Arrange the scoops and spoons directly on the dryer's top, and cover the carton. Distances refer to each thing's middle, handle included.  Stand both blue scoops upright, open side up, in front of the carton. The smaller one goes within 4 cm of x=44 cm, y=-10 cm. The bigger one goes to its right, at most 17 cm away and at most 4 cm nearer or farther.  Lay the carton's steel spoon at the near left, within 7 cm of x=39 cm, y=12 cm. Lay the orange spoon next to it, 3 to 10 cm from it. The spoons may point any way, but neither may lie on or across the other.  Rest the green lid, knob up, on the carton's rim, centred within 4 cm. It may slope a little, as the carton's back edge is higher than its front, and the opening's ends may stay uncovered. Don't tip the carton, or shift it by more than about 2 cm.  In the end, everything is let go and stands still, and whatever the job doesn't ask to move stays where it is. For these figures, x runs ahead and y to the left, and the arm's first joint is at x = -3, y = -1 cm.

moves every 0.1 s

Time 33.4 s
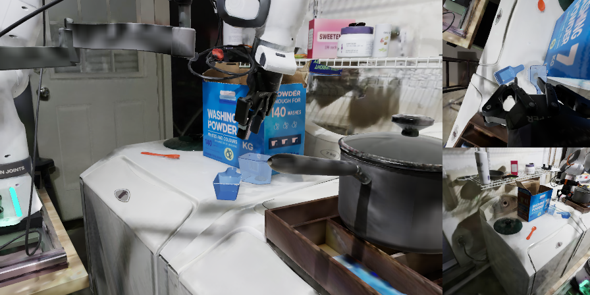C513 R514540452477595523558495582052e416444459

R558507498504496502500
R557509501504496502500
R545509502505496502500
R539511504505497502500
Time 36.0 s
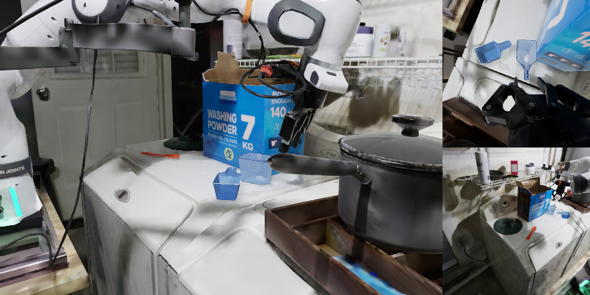C513 R539549453474594522554495584052e439473455

R504502503504500501500
R502502501503500501500
hold
hold
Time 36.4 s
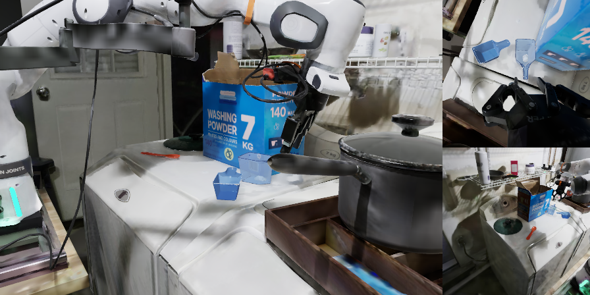C513 R540550453474593525555493583052e440475454

R500499502
R499498503
R499498502
hold
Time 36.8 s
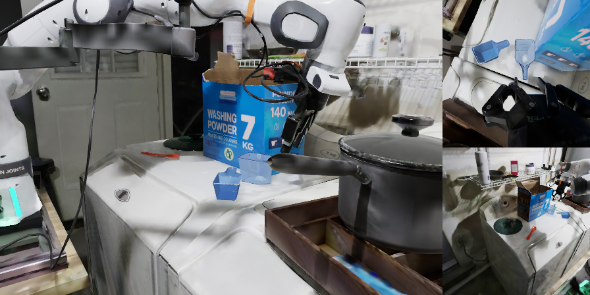C513 R540549454474593525555493583052e440476454

hold
hold
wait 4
R498510502
R495517504
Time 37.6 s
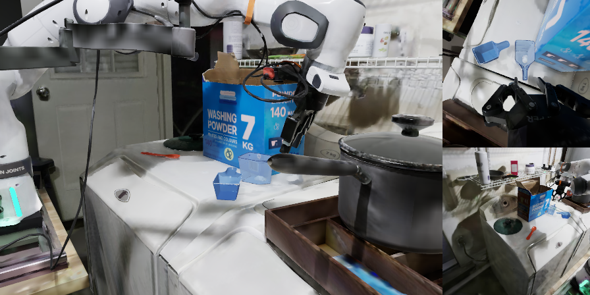C513 R539550454473593526555493583052e440476454

R494523506
R495519505
R495518506
R495514506
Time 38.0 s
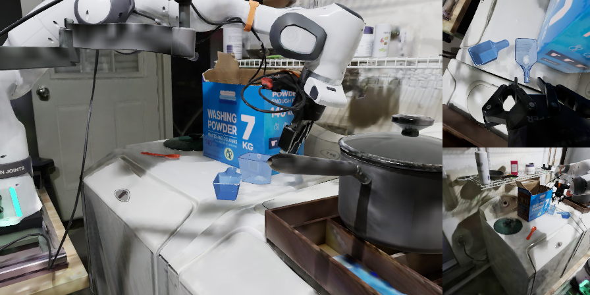C513 R538555455472592526555493583052e440476454

R495513506
R494511505500498498500
R494509505500498498500
R494508504500498498500
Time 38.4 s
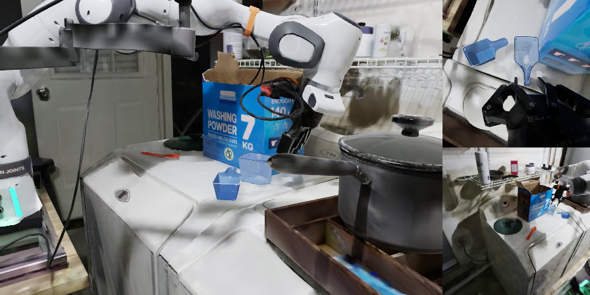C513 R538559456472592526556494583052e440476455

R494508504500497497500
R494506504500497497500
R494503503500497497460
R494500503500498498460
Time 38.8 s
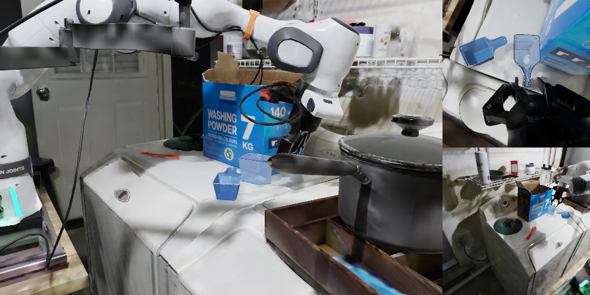C513 R537561457472593526555494583044e440476456

R494498502500498498460
R495498501500498498461
R495498501500498498470
R495499501500498498480
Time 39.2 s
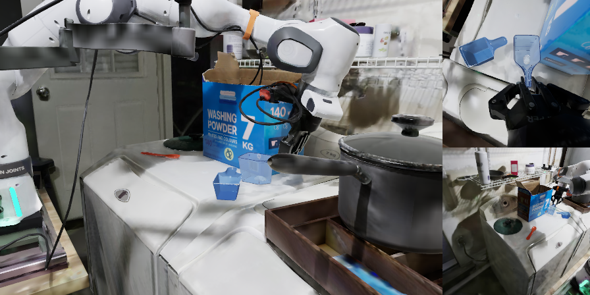C513 R537561457472593526555494583019e440476456

R495499501500498498481
R495499501500498498481
R495499501500498498481
R495499501500498498490
R493500501
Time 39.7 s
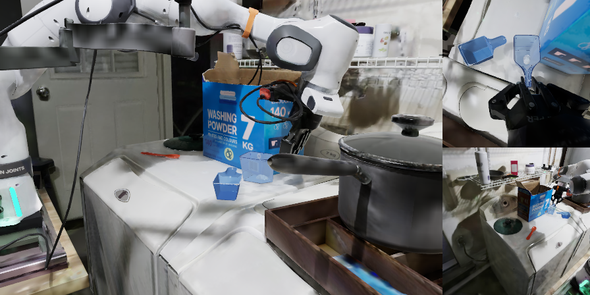C513 R538560457474593526554492584019e439474456

R491503500
R490506499
R491509498
R491510498
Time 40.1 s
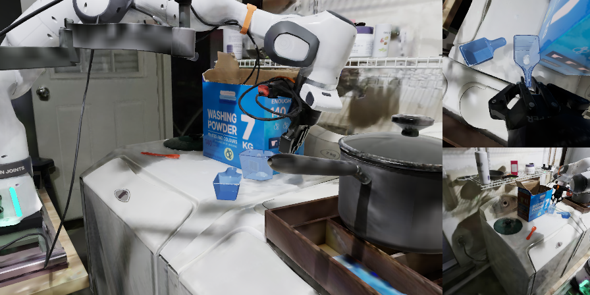C513 R538558458475593526554491584019e438472457

R492511498
R492511498
R492510497
R493510497
R493510497
R493510497
R493510497
R493510497
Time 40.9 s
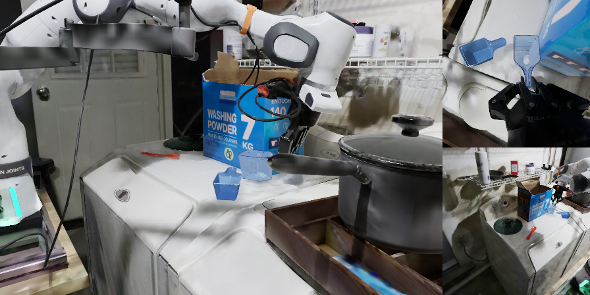C513 R538559458475593526554491584019e438472457

R494509497
R496506497
R498503498
R499501498
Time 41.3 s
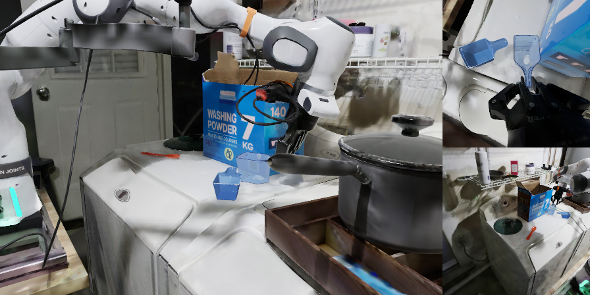C513 R536561458473593526554492584019e438472457

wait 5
R499488497
R498476496
R496453495
R493432494
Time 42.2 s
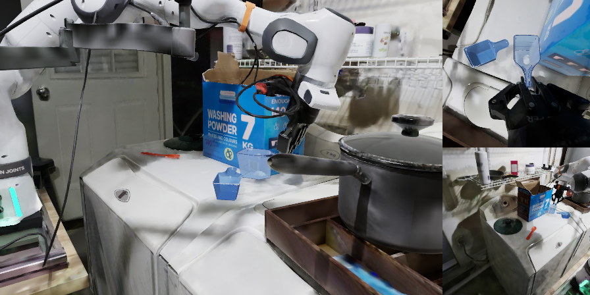C513 R536555456475593525554492584019e437469457

R481432489500499501490
R471439483500498501490
R459463482500497502490
R449482484501496503490
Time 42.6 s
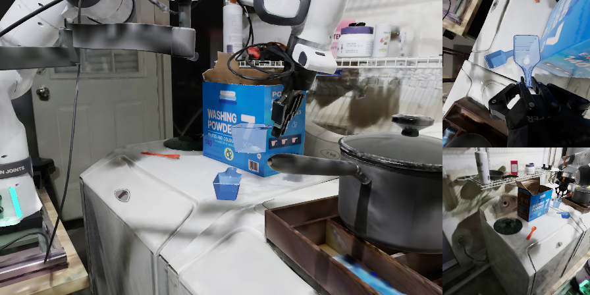C513 R531538451475594524552492585019e431459456

R443496493501496503490
R443503501501496502490
R446505515500496501490
R449504525500495500490
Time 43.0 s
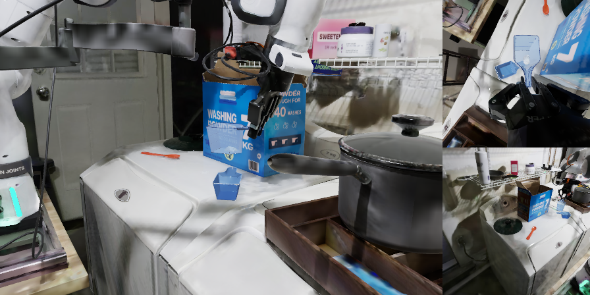C513 R516539450472593524549493587019e421448457

R455504534500495500490
R459504539500495500490
R465507540500496499490
R470511540500497499490
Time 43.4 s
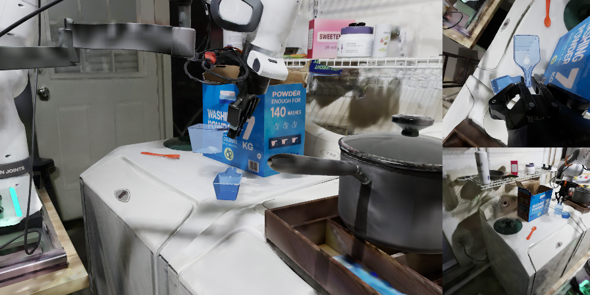C513 R505542461471593523544492590019e413441460

R476519536
R482525530
R489521520
R494521513
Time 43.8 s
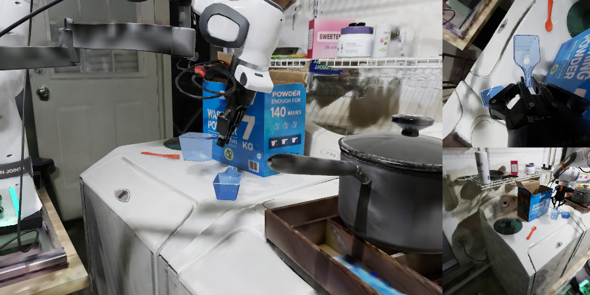C513 R499549469470593522541492591019e409439462

R499518509
R502517508
R503514508
R505513508
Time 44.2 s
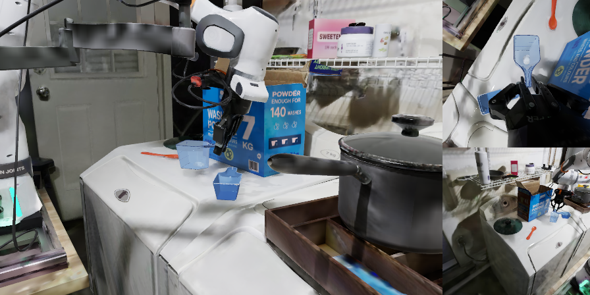C513 R497555470471593521541492591019e409439463

R507512508
R508511508
R508511508
R508511508
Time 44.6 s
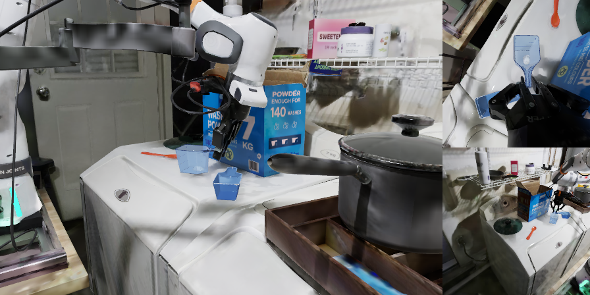C513 R497557470471593521541493591019e410439463

R508511507
R509508507
R509506507
R509504507
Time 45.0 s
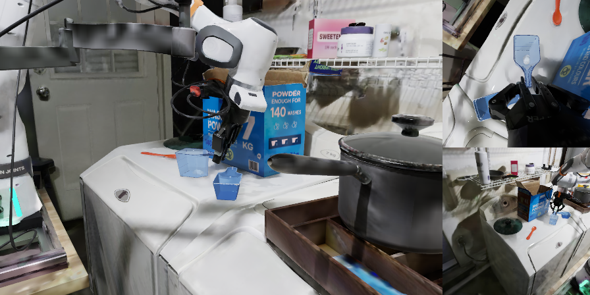C513 R497560470471593520541493591019e411440463

R509502508
R509501508
R509501508
R509501507
R509501507
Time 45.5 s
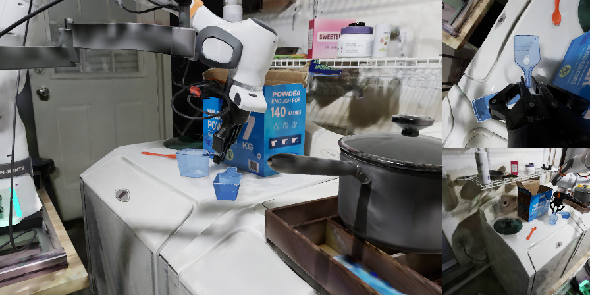C513 R497560470471593521542493591019e411440463

R508501506
R507501503
R506500501
R505500500
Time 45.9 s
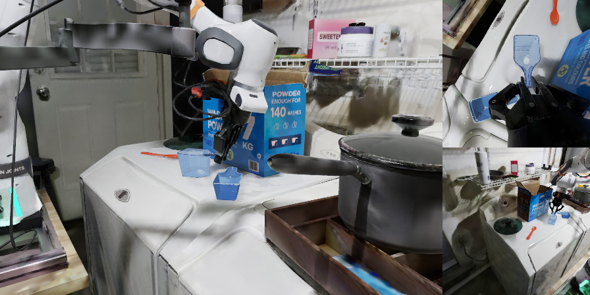C513 R498561472471593522542492590019e412441464

R505500499
R505500499
R504500499
R503500499
R502500499
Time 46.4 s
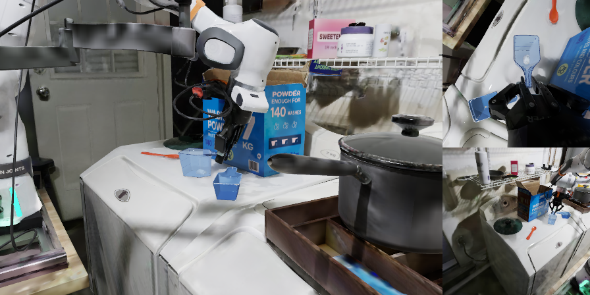C513 R499560472472593522543492590019e412441464

hold
hold
hold
hold
hold
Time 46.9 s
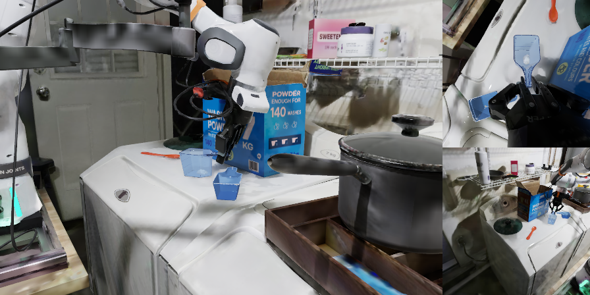C513 R499561472472593522543492590019e412441463

R499500500500499501522
R499500500500499501522
R499499500500499501522
R499499500500499501513
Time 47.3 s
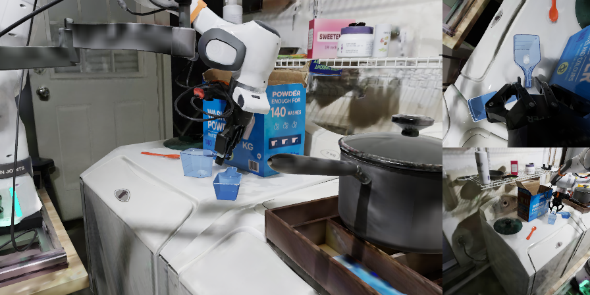C513 R499561472471593522543492590039e413441464

R498498500500499501505
R498497500
R497496500
R497496500
R497496499
R497496499
R497496499
R497497500
R498484498501497500500
